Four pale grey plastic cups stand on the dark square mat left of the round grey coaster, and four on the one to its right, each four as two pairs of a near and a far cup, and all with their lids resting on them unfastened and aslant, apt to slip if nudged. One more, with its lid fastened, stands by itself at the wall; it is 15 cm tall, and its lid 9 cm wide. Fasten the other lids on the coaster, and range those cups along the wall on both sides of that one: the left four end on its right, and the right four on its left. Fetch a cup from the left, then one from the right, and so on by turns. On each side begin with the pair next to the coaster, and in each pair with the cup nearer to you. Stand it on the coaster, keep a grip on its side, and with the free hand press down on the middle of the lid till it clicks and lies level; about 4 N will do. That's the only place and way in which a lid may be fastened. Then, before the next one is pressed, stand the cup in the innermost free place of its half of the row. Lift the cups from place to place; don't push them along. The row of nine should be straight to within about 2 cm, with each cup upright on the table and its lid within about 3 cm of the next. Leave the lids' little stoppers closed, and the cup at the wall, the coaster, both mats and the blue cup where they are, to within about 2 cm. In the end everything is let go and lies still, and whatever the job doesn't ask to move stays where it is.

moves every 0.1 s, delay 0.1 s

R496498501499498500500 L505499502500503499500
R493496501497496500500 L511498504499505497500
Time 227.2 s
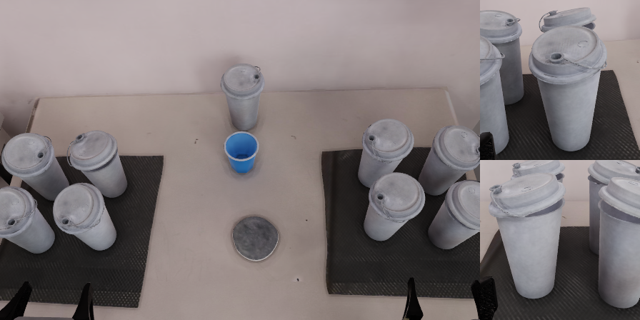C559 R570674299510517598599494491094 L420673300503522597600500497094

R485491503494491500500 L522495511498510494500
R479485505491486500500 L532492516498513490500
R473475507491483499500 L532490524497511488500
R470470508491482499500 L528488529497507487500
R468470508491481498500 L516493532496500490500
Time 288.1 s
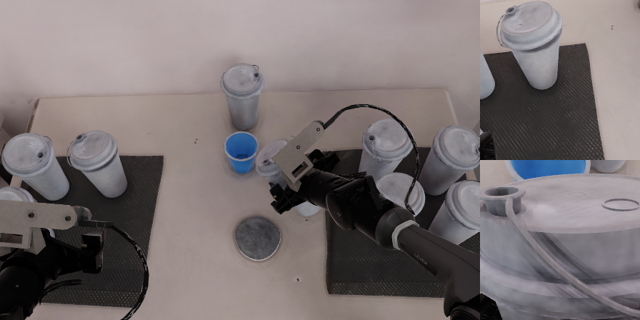C559 R513687358467567566576478561073 L430654317510564576599499489093

R501473548516512517500
R500473543516510515500
R502470545517511516500
R503468548519512516500
R502467543518510515500
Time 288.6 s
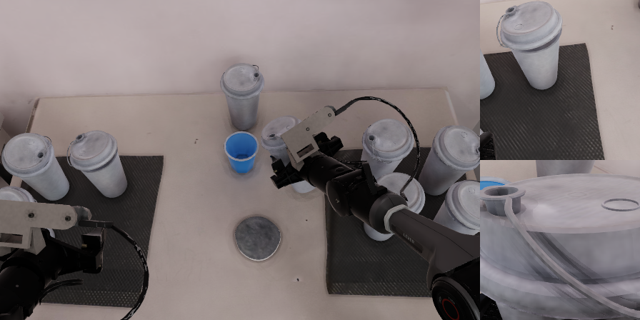C559 R515687371468556576585482549073 L430654317510564576599499489093

R504465545520511514500
R506463548522512514500
R506463541520510512500
R508461543522511513500
R509458546524512513500
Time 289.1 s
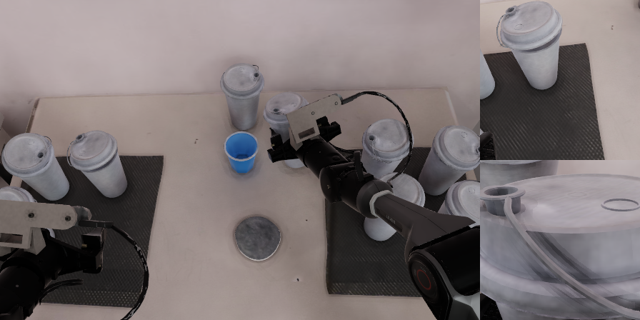C559 R516686385472543586593489536073 L430654317510564576599499489093

R508458539522511512500
R509457538523511512500
R509456536523511511500
R509455533523510510500
R510456527521509509500
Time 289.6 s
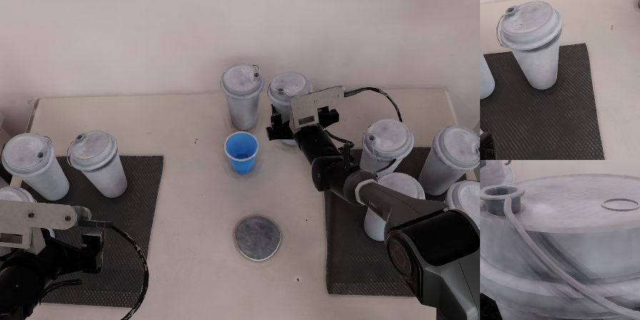C559 R517686399479528594597494524073 L430654317510564576599499489093

R510456524521509508500
R507461518518507506500
R506464513516505505500
R504466508515504504500
R503468506514503503500
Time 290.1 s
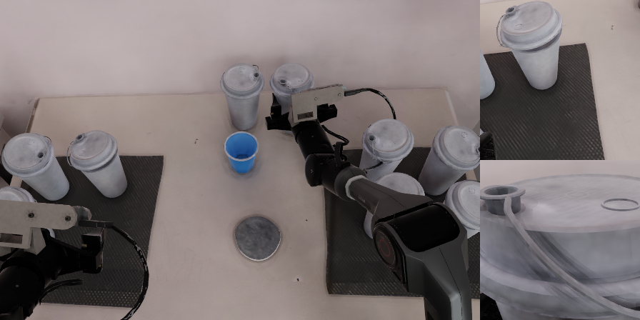C559 R518686405483520597598497518073 L430654317510564576599499489093

R503468505513503503500
R502470505512503503500
R501473504511502503500
R500476504511502502500
R500477503511502502500
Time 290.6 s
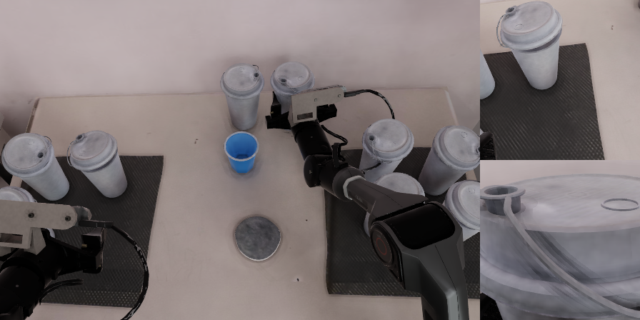C559 R519686406484517597599497516073 L430654317510564576599499489093

R500476503510502502500
R500476502509502502500
R500476502509501502500
R500476501509501502500
R501476501509502502500
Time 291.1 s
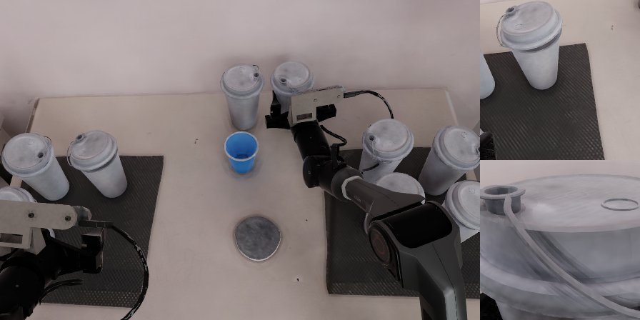C559 R519686406485515598599497516073 L430654317510564576599499489093

R501477501508501502500
R500478501507501501500
R501480501506501501500
R501483501505501501500
R501486500503500501500
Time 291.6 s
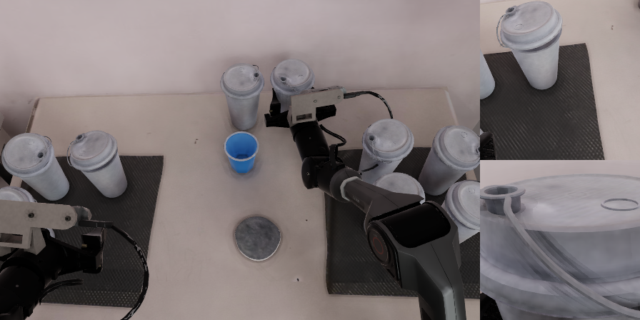C559 R518685407485511598599498515073 L430654317510564576599499489093

R501489500
R501493500
R500498500
hold
hold
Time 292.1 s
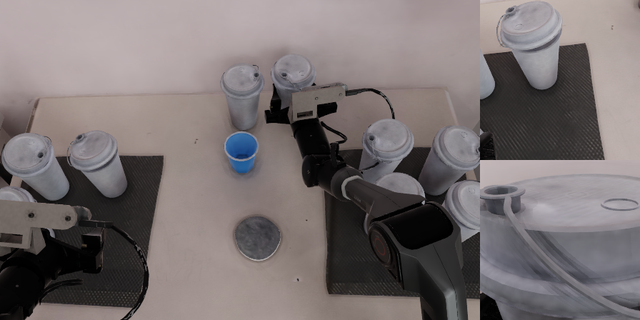C559 R519681407486508599599498514073 L430654317510564576599499489093

R502506501500503500500
R503509501500505500500
R503511501500505499500
R502514501499504499500
R501515501
R500512501
R499512500
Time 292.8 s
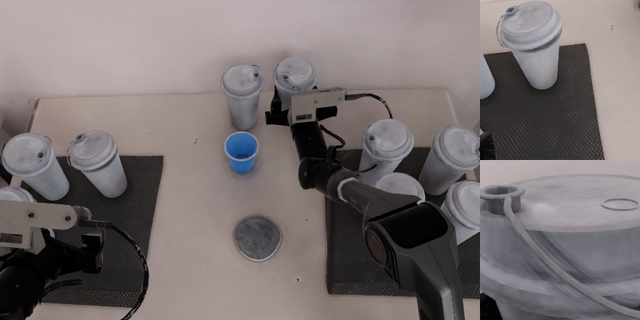C559 R520684407490508599599498510073 L430654317510564576599499489093

R499513500
R499512500
R499511500
R499509500
R499507500
